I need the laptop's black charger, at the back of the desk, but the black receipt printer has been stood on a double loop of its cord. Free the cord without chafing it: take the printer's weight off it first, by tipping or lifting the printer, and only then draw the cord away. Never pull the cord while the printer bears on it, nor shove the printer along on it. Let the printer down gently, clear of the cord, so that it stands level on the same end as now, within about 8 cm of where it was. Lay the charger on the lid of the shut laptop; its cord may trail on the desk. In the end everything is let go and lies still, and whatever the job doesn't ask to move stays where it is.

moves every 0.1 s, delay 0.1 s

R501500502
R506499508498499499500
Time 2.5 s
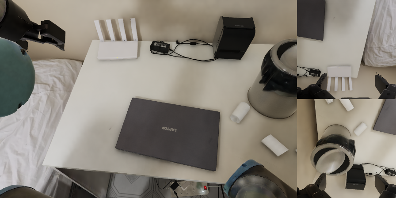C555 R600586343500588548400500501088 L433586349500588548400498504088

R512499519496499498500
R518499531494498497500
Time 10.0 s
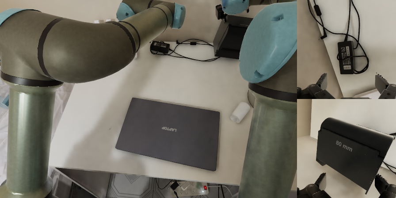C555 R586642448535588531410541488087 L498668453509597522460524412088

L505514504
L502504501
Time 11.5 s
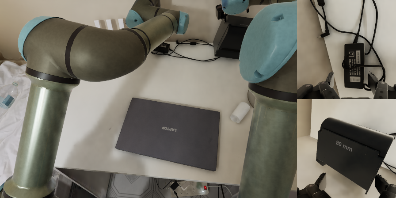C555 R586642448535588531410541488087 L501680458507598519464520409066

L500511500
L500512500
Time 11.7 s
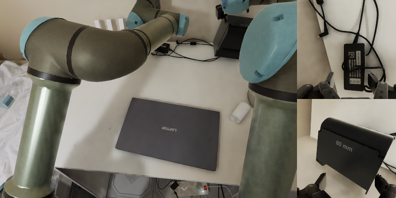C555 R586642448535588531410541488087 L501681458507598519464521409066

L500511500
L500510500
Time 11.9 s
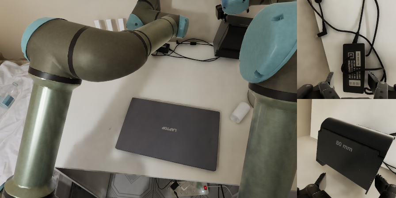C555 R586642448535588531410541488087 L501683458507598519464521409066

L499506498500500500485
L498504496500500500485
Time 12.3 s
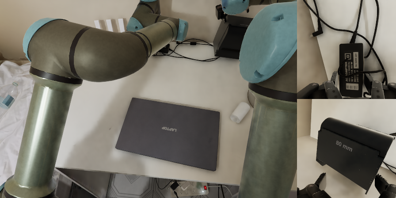C555 R586642448535588531410541488087 L501686457507598519464520409051

L500497501501500500460
L500497501501500500460
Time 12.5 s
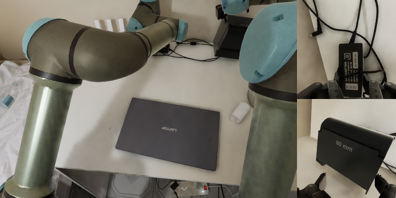C555 R586642448535588531410541488087 L501686457507598519464521409044

L500497501500500500460
L500497501500500500460
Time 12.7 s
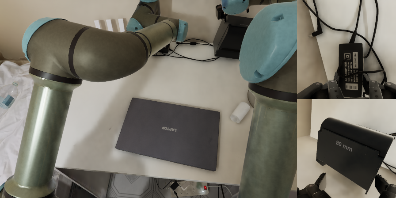C555 R586642448535588531410541488087 L501685457507598519464521409044

L500498500
hold
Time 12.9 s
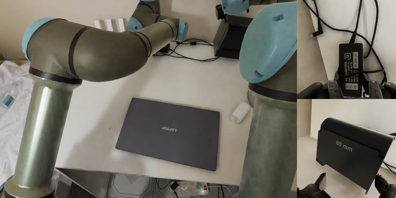C555 R586642448535588531410541488088 L501685457507598519464521409044

hold
hold
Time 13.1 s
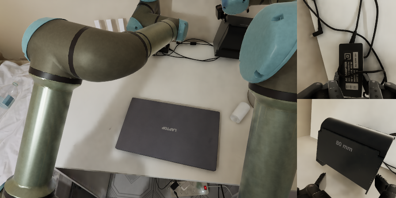C555 R586642448535588531410541488088 L501685457507598519464521409044

R503497500 L499496498
R507493500 L499493495
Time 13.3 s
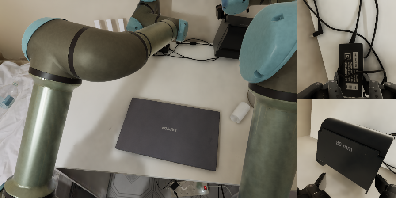C555 R586642448535588531410541488088 L501685457507598519464521409044

R510491499 L498491492
R511491499 L498492492
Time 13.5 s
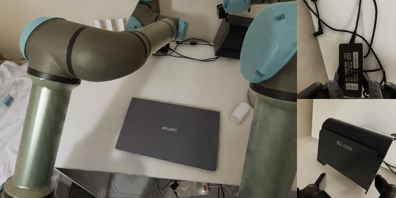C555 R588640448536588531410541488088 L500683456507598519464521409044

R510492499 L499492492
R511493499 L499491493
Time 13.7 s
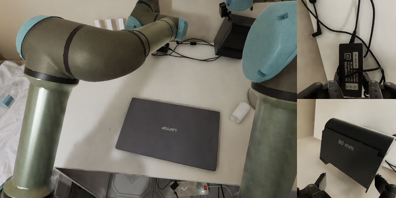C555 R590639448536588531410541488088 L500681454507598519464521409044

R506496500 L499495495
R503498500 L500498498
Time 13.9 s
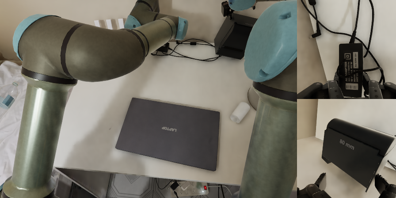C555 R592638448536588531410541488088 L500680453507598520464521409044

hold
hold
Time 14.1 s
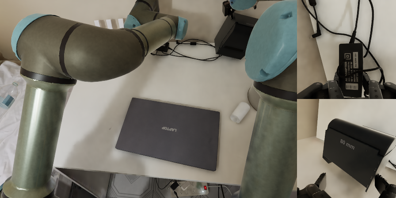C555 R592638448536588531410541488088 L500680453507598519464521409044

hold
L501500496
L505496488
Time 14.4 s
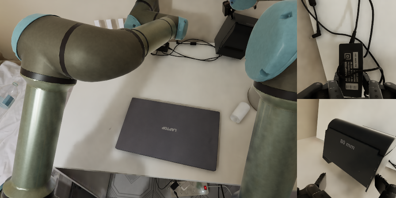C555 R592638448535588531410541488088 L500680453507598519464521409044

L510491475
L515485461
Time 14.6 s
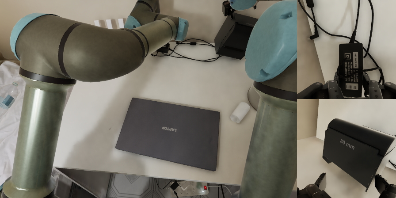C555 R591638448535588531409541488088 L501679449507598519464521409044

L517483447
L517481435
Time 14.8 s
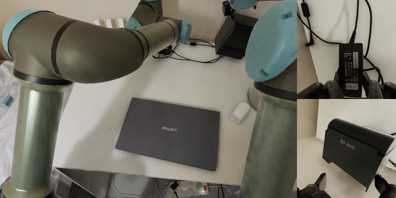C555 R591638448535588531409541488088 L504676440507598519464520409044

L515482425
L511484416
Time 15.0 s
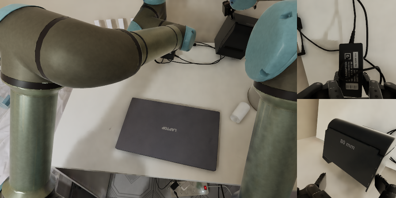C555 R591638448535588531409541488088 L507673427507598519464520409044

L505487410
L498490406
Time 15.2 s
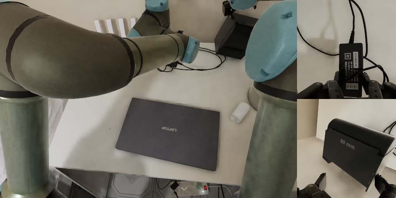C555 R591638448535588531409541488088 L508671411507598519464520409043

L491495405
L484499406
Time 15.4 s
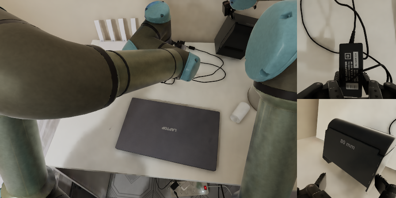C555 R591638448535588531409541488088 L507669394507598519464521409043

L478504410
L475507417
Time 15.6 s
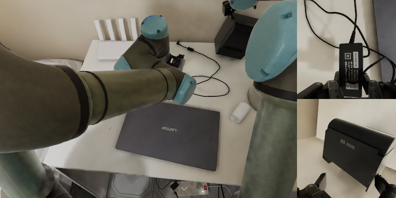C555 R591638448535588531409541488088 L504670377507598519464521409043

L473511426
L473512437
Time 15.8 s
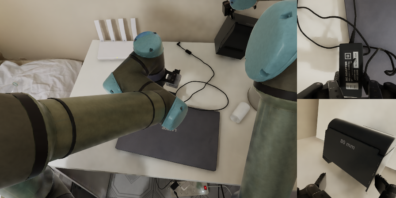C555 R591638448535588531409541488088 L499672363507598519464521409043

L475512449
L481510463
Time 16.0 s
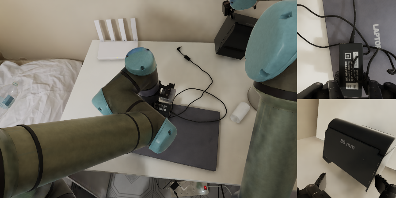C555 R591638448535588531409541488088 L494674352507598519464521409043

L488506478
L495502490
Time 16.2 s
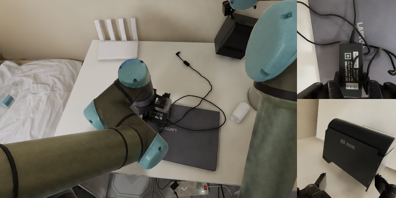C555 R591638448535588531409541488088 L491676347507598519464521409043

L499500498
hold
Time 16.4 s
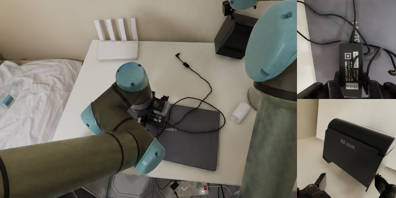C555 R591638448535588531409541488088 L491675347507598520464521409043

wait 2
R498501500 L496502501
R496503500 L493504503
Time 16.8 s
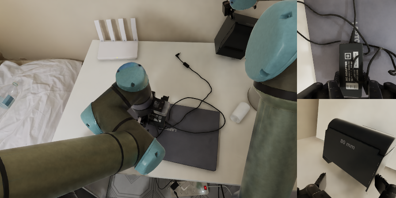C555 R591638448535588531410541488088 L491676347507598520464521409043

R492505501 L490505504
R489507501 L490505504
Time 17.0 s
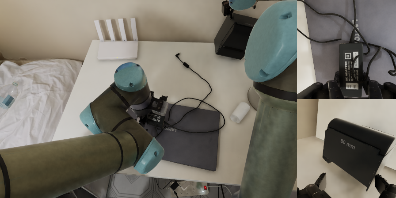C555 R590638448535588532410541488088 L489676348507598520464521409043

R488508501 L489505504
R488508501 L489505504499499500490
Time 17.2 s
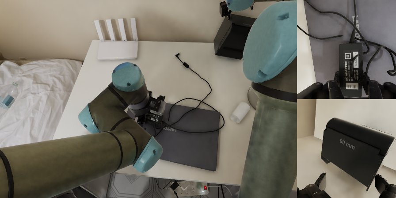C555 R588639448535588532410541488088 L487677348507598520464521409043

R489508501 L492505502
R489508501 L495504501
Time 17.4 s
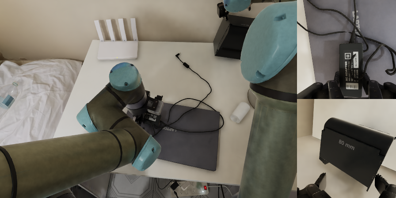C555 R586640449535588531410541488088 L485678349507598519465520409043

R491507501 L498502501500500499523
R492507501 L498502500500500500523
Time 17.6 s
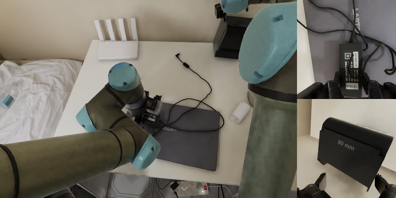C555 R584641449535588531410541488088 L485678349507598519465520409043

R493506501 L499496499500500500523
R494506501 L499491497500500500519
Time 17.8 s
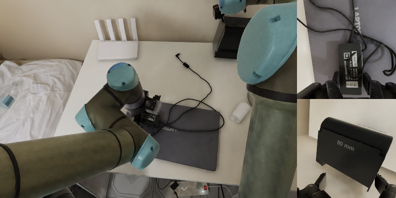C555 R582642449535588531410541487088 L485678349507598519465520409061

R495505501 L499486497500500500505
R495505500 L499485497
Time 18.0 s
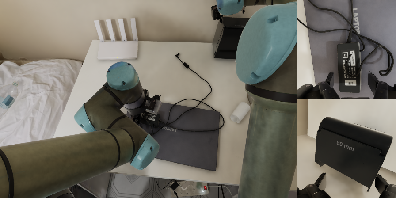C555 R581643449535588531410541487088 L484676348508598519465521409066

R495505500 L500485498
R495505500 L499485498
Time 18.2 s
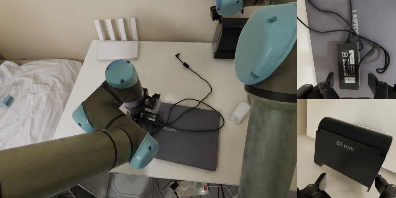C555 R580643449535588532410541488088 L484673348507598519465520409066

R495506500 L500485498
R495506500 L499485497
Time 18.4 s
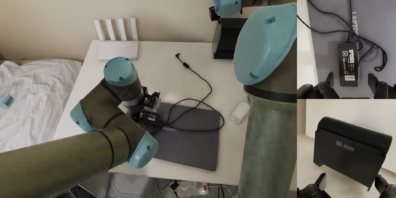C555 R580644449536588531410541488088 L484671348507598519465520409066

R494501499 L500485497
R494494497 L499485497
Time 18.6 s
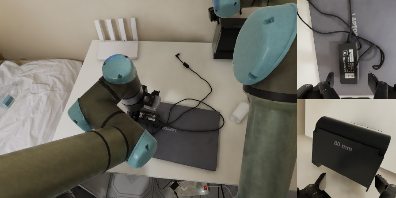C555 R579644449536588531410541488088 L484668347507598519465520409066

R495489495 L500485498
R495486494 L499485498
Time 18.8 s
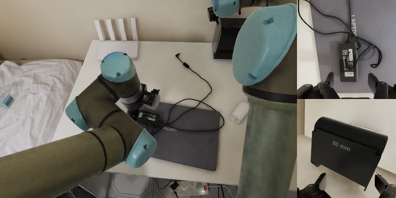C555 R578643449536588531410541488088 L484666346507598519465520409066

R495487494 L499485498
R494487494 L499485497
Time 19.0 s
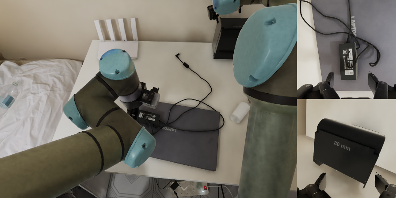C555 R577640448536588531410541488088 L483663346507598519465520409066

R494488495 L500485497
R494487495 L500485497
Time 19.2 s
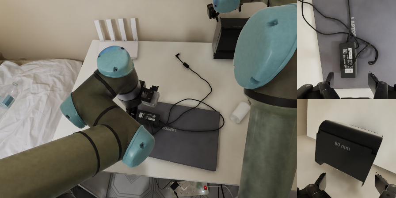C555 R576638447536588531410541488088 L483660345507598519465520409066

R494487495 L499485498
R494487494 L499485497
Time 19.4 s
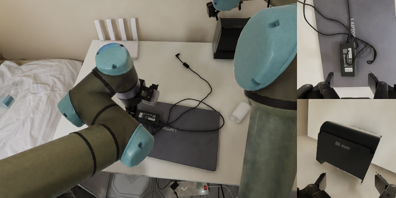C555 R575636446536588531410541488088 L483658345507598519465520409066

R496491496 L500490498
R498496498 L500495499
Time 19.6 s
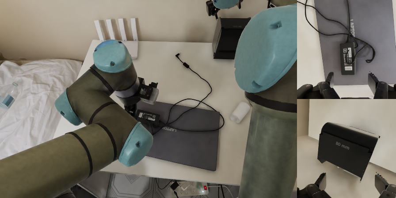C555 R574634445536588531410541488088 L483655344507598519465520409066

hold
hold
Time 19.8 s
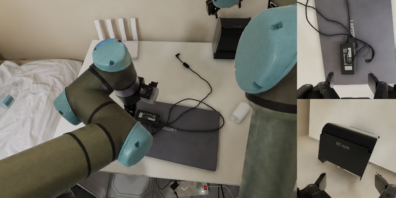C555 R574634445536588531410541488088 L483655344507598519465520409066

hold
hold
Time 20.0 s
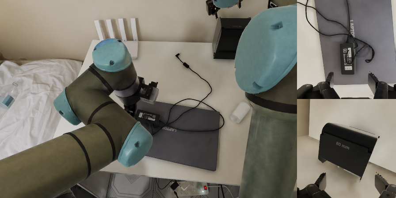C555 R574634445536588531410541488088 L483655344507598519465520409066

hold
hold
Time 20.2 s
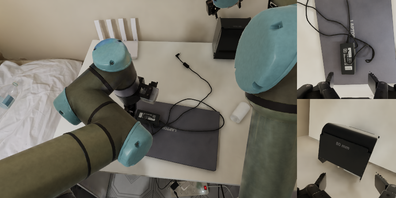C555 R574634445535588531410541488088 L483655345507598519465520409066

hold
hold
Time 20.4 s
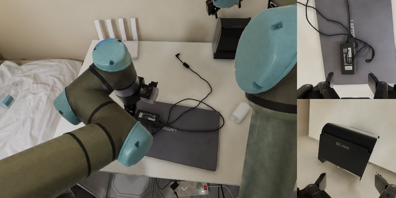C555 R574634445535588531410541488088 L483655345507598519465520409066

hold
hold
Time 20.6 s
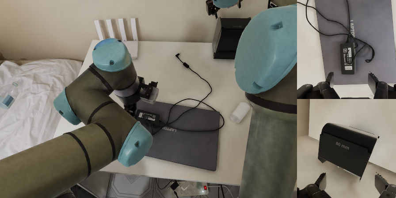C555 R574634445535588531410541488088 L483655345507598519465520409066

hold
hold
